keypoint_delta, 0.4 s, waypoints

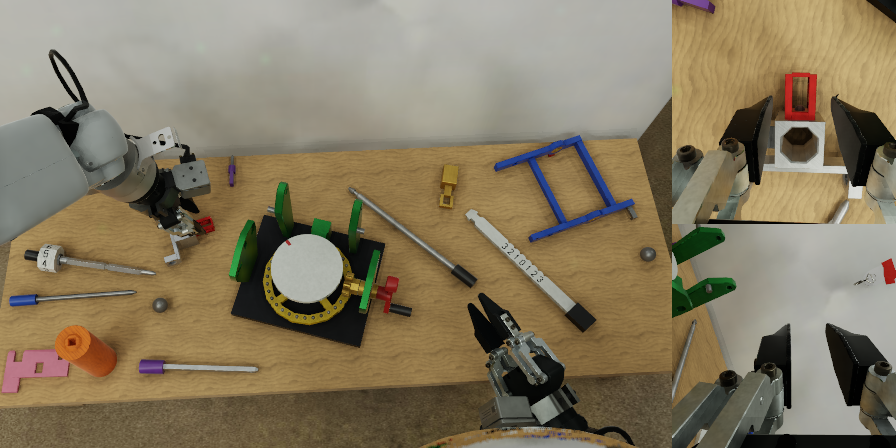R 169 735 223, -49 0 87, 33 -92 19, 26. L -220 943 430, 27 96 10, 33 0 -94, 40. Camera 1214, 0 91 41, 100 0 0

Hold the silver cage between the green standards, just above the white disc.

R500500500498504499501495501 L504513502501501497498501505
